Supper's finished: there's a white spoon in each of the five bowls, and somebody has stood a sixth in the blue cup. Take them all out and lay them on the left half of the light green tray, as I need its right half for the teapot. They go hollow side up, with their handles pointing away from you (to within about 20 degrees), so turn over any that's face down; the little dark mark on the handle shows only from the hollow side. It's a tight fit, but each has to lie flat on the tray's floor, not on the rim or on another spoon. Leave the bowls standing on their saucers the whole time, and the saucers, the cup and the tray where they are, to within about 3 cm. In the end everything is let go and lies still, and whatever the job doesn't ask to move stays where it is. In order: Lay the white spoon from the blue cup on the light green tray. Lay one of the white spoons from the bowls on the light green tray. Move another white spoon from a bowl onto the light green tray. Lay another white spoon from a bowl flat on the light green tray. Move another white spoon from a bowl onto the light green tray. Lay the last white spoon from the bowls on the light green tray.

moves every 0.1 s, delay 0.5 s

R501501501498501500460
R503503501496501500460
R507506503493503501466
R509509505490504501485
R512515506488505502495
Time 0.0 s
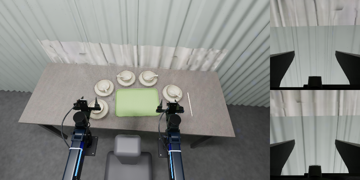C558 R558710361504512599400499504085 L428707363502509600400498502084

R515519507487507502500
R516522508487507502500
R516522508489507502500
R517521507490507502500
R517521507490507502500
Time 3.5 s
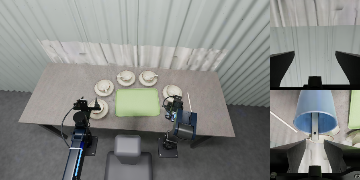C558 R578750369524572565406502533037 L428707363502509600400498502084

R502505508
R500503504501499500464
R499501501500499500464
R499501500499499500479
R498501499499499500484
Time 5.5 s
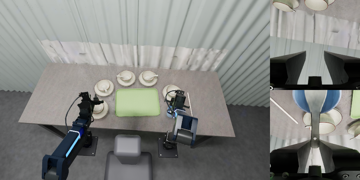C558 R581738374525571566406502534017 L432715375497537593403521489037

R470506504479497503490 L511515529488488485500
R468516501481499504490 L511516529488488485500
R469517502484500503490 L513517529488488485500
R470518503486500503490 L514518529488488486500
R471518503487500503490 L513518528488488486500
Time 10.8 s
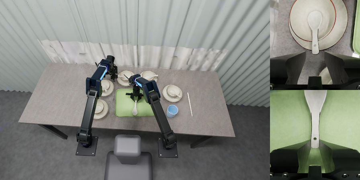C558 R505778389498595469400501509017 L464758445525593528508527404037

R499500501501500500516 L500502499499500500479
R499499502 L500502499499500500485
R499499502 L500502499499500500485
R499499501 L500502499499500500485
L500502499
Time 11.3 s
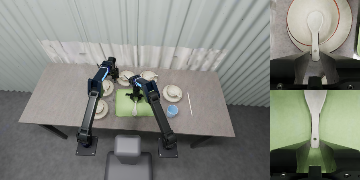C558 R504779389498595470400501509034 L465761447526592528508527404016

R500493500 L500498498
R500487500 L500494498
R506484500500507498500 L500485499
R512484500499513496500 L500476499
R519486502499518494500 L497471499502506497490
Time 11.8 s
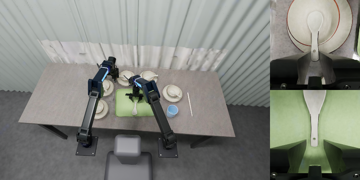C558 R504779389498596471400500509035 L465761447526593528508527404016

R524487503499520493500 L494470495502512494490
R526489503499521492500 L496470491502518492490
R527490502499522491500 L495474486502520492490
R529492502499522491500 L500483480500522494490
R529492502499522492500 L506487478500523495490
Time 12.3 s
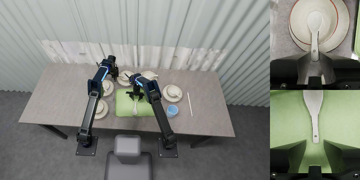C558 R506773390497596471402502519035 L465757446526593526507525404016

R529492503499521492500 L508494475500524496490
R529492502499521491500 L507498474500524496490
R530493501499521491500 L507500474500523497490
R530493501499522492500 L507502474500523497490
R531493502499522492500 L508503473500523497490
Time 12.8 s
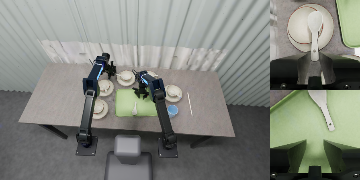C558 R517768391498596472414513550035 L463748440540590517485525404016

R531493502499521491500 L509504472500524497490
R530494501499521491500 L510505473500524498490
R530493501499521491500 L510505473500523497490
R531493500500521491500 L509508472499523497490
R531493500500522491500 L507509471499523498490
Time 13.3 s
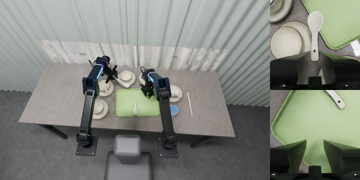C558 R531764393499596472441522577035 L466751426547588497451523416016

R531493501500522492500 L508508472499523498490
R531494500499521492500 L507509472498523498490
R531493500499521491500 L507509473498523498490
R530493500500521491500 L506511472498523499490
R530493499500521491500 L506510472498523498490
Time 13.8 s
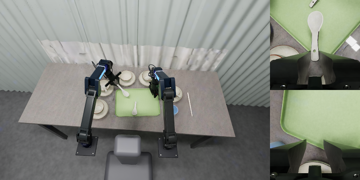C558 R544761395501596473472526592035 L469756413544587478425523438016

R531493499500521492500 L507510473498522498490
R531493499500522492500 L506511473497522498490
R531493499500522491500 L505511474497522498490
R530493499499521491500 L504510477497520498490
R530494498499521491500 L504508480497517499490
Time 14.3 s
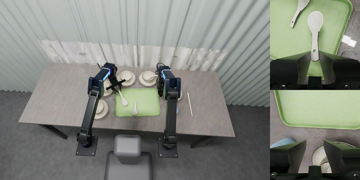C558 R557758396502596473507527596035 L473761401534586461408522468016

R530497496499521492500 L503506485498513499490
R530499495498522492500 L502505487498511499490
R530499496499522492500 L501503492498507498490
R529499495499521492500 L501501494498505498490
R528500495498520492500 L501498496498503499490
